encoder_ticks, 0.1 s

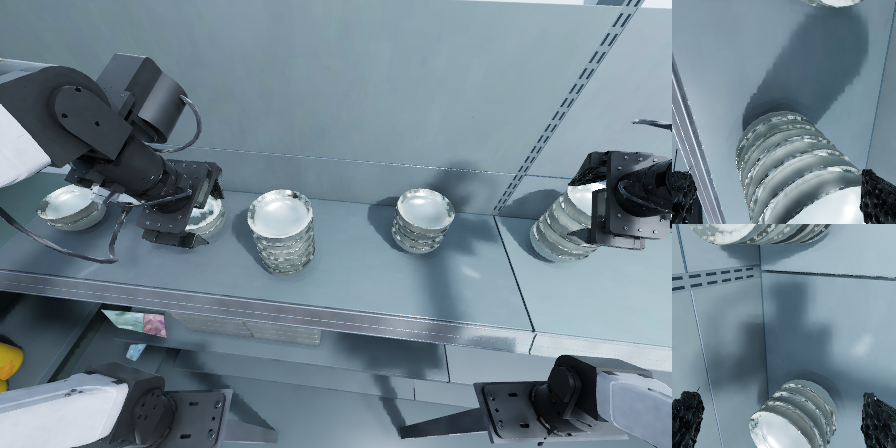R joints -6 56 65 -66 3 93, 235 -342 234, 53 -11 -84, -83 15 -54, 80. L joints -16 70 68 -67 1 -93, 255 238 194, 33 -11 -94, 92 -20 35, 80. Camera -35 44 527, 64 -3 -77, -3 -100 2
1985,2684,2784,1298,2085,3110,80,1871,2848,2821,1289,2061,985,80

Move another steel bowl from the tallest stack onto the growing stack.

1841,2720,2800,1275,2008,2995,80,1758,2837,2878,1217,2004,898,80
